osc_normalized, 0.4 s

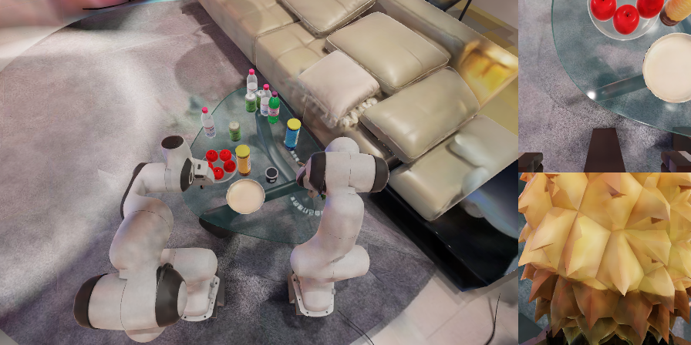R 416 -348 53, 0 0 -100, 62 -79 0, 47. L 318 248 302, -5 1 -100, -2 -100 -1, 78. Camera -192 -14 1268, 51 -1 -86, -3 -100 0

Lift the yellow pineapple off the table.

[0.001, 0.000, -0.002, 0.003, -0.003, -0.003, 0.09, 0.000, 0.000, 0.000, 0.000, 0.000, 0.000, -0.99]
